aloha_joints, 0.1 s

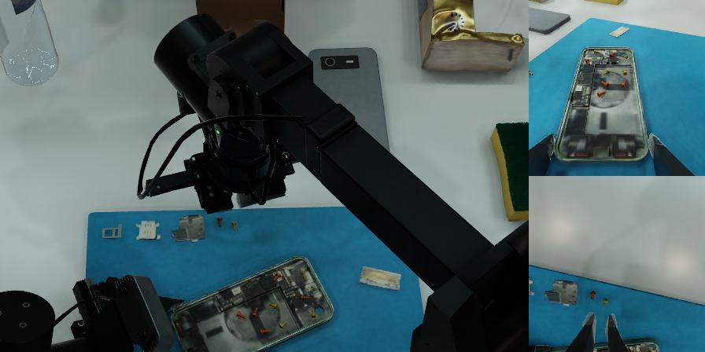R joints 37 146 137 -77 1 22, 403 8 51, 6 6 -100, 27 -96 -4, 10. L joints -27 108 21 58 35 20, 275 52 12, 38 -83 -41, -91 -41 0, 73. Camera 3 0 860, 47 -2 -88, -1 -100 2
[-0.469, 1.883, 0.369, 1.014, 0.604, 0.350, 0.86, 0.644, 2.551, 2.385, -1.348, 0.009, 0.384, 0.12]

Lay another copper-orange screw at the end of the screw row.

[-0.469, 1.883, 0.369, 1.014, 0.604, 0.350, 0.71, 0.650, 2.425, 2.124, -1.234, 0.006, 0.088, 0.12]
